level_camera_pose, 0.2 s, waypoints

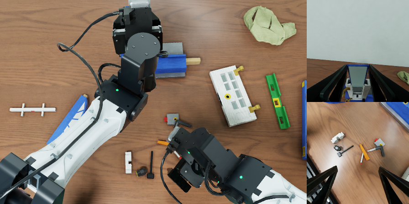R 74 802 146, -41 85 33, 62 0 78, 91. L -38 595 431, -8 12 99, 100 -1 8, 46. Camera 901, 0 94 34, 100 0 0
R518701287459585533562500578091 L490649358492512599600499508046

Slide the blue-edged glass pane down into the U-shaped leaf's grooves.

L491655358494517598600500507038
